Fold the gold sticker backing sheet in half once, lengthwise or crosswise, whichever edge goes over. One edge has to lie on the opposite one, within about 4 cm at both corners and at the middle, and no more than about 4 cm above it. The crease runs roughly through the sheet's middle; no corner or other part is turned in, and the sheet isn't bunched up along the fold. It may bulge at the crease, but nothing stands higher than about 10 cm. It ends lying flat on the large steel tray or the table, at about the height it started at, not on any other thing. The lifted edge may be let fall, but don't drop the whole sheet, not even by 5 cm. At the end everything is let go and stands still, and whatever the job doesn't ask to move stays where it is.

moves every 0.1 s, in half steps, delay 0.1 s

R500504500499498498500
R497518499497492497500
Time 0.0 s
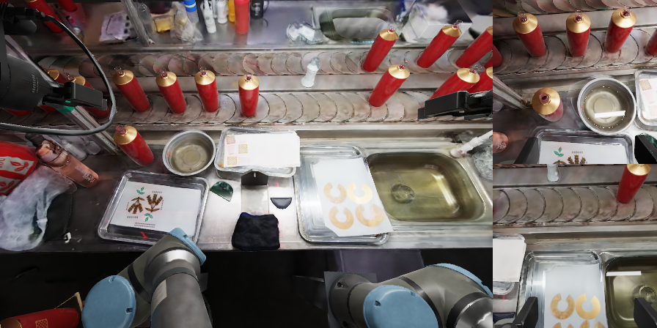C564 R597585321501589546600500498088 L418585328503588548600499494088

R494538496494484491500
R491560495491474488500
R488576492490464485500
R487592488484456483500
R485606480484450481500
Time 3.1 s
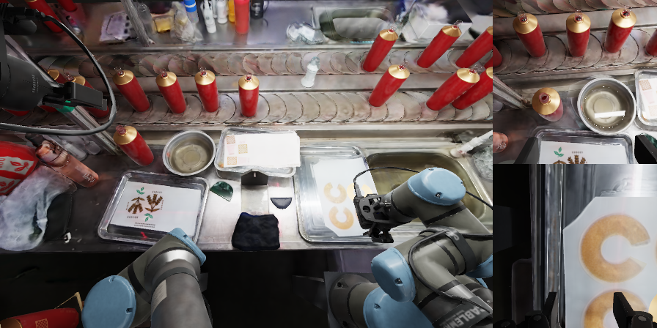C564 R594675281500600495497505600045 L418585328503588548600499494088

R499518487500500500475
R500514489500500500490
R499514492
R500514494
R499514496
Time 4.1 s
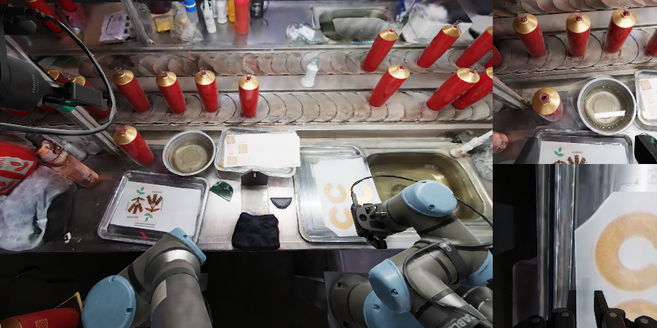C564 R594681278500600495497505600020 L418585328503588548600499494088

R499508498
R498508501
R500508500
R499506498
R499506498
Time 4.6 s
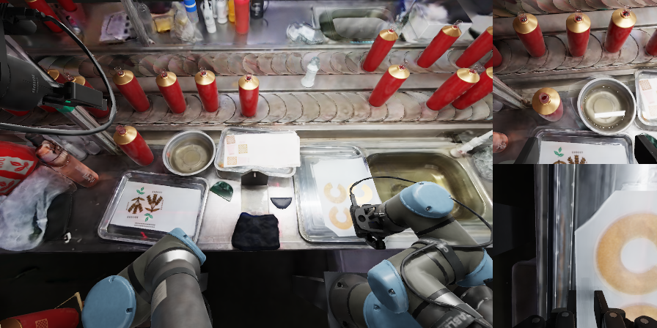C564 R594683278500600495497505600020 L418585328503588548600499494088

R499504498
R500504500
R500506500
R500506500
R500506500
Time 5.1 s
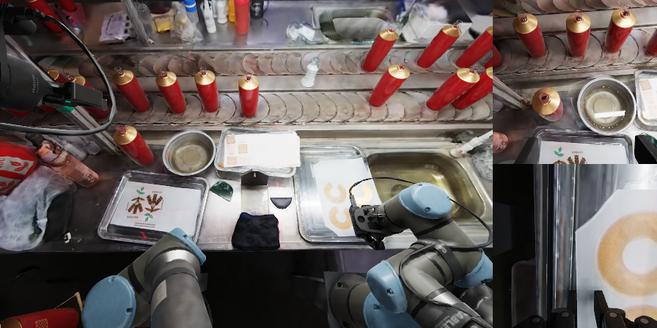C564 R594684277500600495497505600020 L418585328503588548600499494088

R499504498
R499506498
R499506498
R498504501
hold
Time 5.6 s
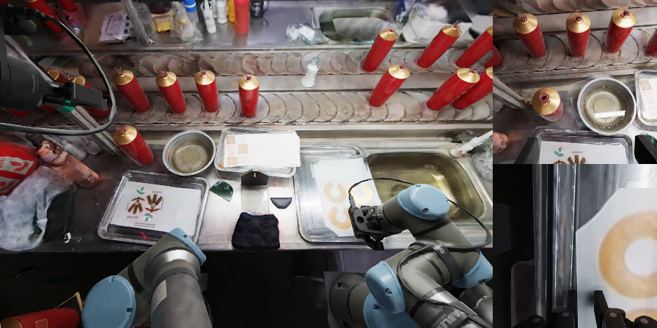C564 R594686277500600495497505600020 L418585328503588548600499494088

hold
hold
hold
R500500500500500500480
R500498500500500500480
R500498500500500500482
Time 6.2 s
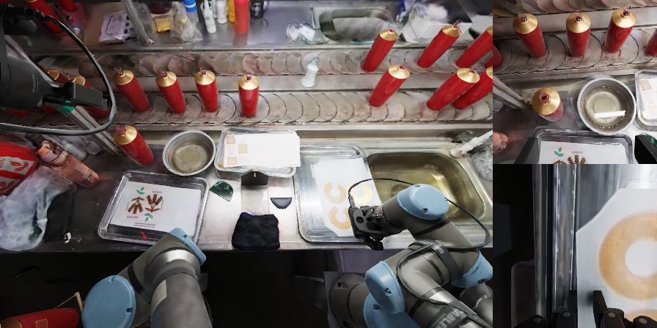C564 R594686277500600495497505600009 L418585328503588548600499494088

R500500500500500500491
R500500500500500500491
R500500500500500500491
hold
hold
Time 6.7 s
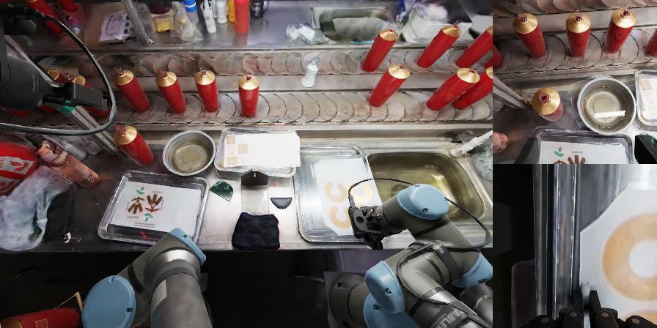C564 R594685277500600495497505600009 L418585328503588548600499494088

hold
R500488500
R501476502
R499466503
R501468502498500501491
R500468500
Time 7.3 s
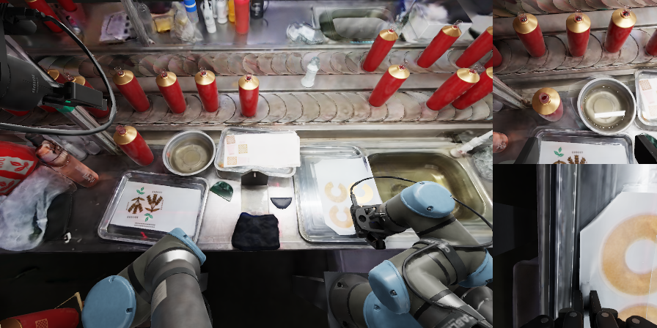C564 R594681277500600494497506600009 L418585328503588548600499494087

R501468502
R499466503498500501491
R499468503
R499468503
R501468504497500499491
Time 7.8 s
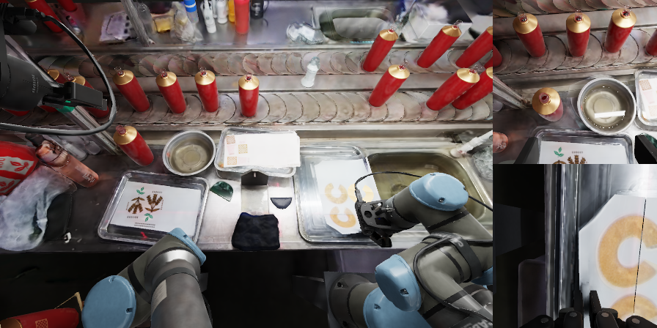C564 R594674278500600493497507600009 L418585328503588548600499494087

R500466504
R500468504
R500468504
R501468508
R501466508498500501491
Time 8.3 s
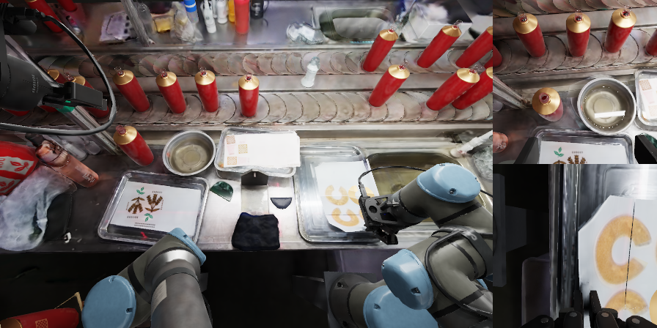C564 R594666279500600492497508600009 L418585328503588548600499494087

R501470508
R501470508
R501470508497500499491
R500468511
R500470511
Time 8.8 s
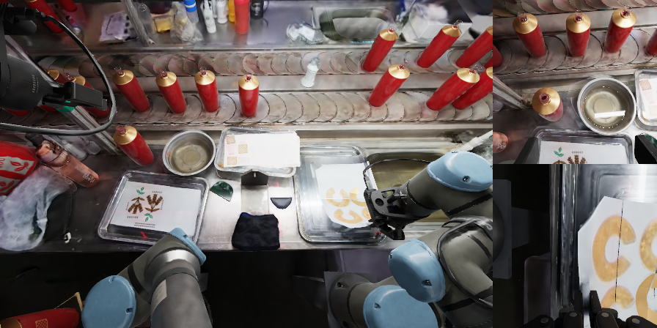C564 R594659281500599490497510599009 L418585328503588548600499494087

R500482506
R501492502
hold
hold
R500488506
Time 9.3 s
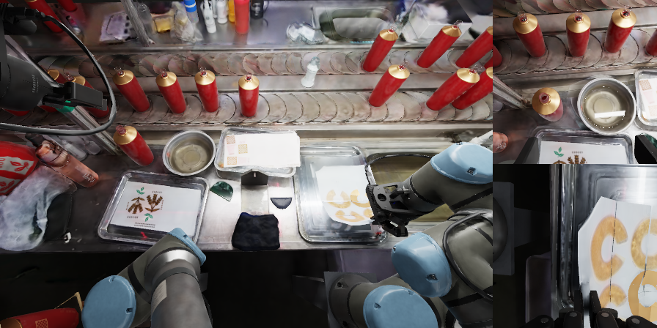C564 R594657281500599490497510599009 L418585328503588548600499494087

R500478511498500501491
R500470515
R501472513
R500476517497500499491
R500478522
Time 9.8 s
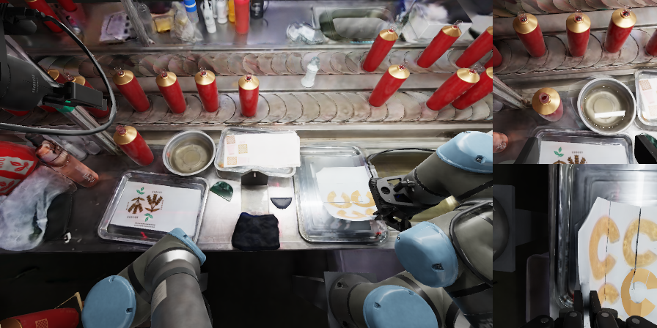C564 R594651284500599489497511599009 L418585328503588548600499494087

R500480526
R502480525498500501491
R500486528
R501492530
R498496533497500499491
